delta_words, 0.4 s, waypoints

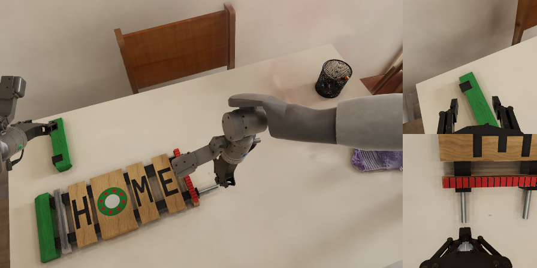R 46 766 329, -16 98 -6, -36 0 93, 0. L -419 677 452, -7 68 73, 100 7 3, 55. Camera 811, 0 85 53, 100 0 0

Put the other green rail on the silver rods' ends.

R right 0 tipaway 0 L right 22 down 53 near 36 tipnear 16 ccw 21 tipright 7 open 1
